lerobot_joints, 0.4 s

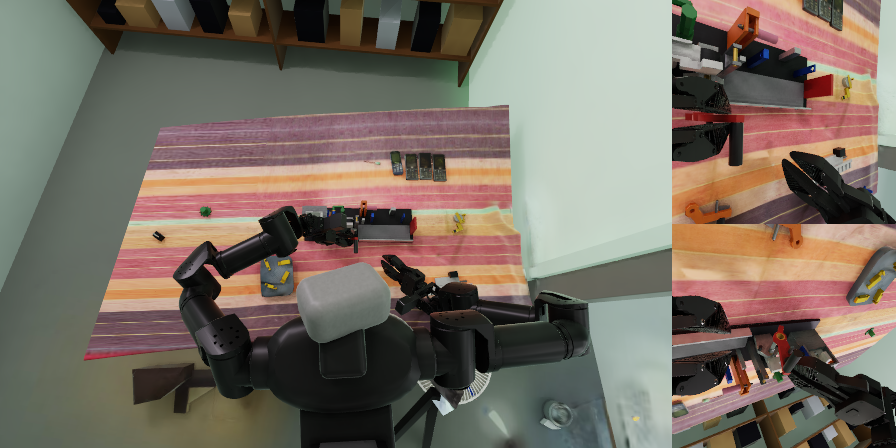R joints -26 -84 93 -130 11 10 -29, 283 -170 116, 69 57 -44, 63 -17 76, 20. L joints -49 38 -69 -113 27 46 -39, 361 -57 132, -5 -67 -74, -100 7 1, 8. Camera 66 0 1286, 30 0 -96, -5 -100 -2
{"right_j1.pos": -26.0, "right_j2.pos": -83.5, "right_j3.pos": 92.8, "right_j4.pos": -130.4, "right_j5.pos": 11.2, "right_j6.pos": 10.3, "right_j7.pos": -29.0, "right_grip.pos": 21, "left_j1.pos": -49.0, "left_j2.pos": 38.3, "left_j3.pos": -69.3, "left_j4.pos": -112.8, "left_j5.pos": 27.3, "left_j6.pos": 45.8, "left_j7.pos": -38.8, "left_grip.pos": 9}

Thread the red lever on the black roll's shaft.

{"right_j1.pos": -26.0, "right_j2.pos": -83.5, "right_j3.pos": 92.8, "right_j4.pos": -130.4, "right_j5.pos": 11.2, "right_j6.pos": 10.3, "right_j7.pos": -29.0, "right_grip.pos": 22, "left_j1.pos": -49.2, "left_j2.pos": 37.8, "left_j3.pos": -70.2, "left_j4.pos": -111.3, "left_j5.pos": 26.2, "left_j6.pos": 44.7, "left_j7.pos": -39.2, "left_grip.pos": 0}
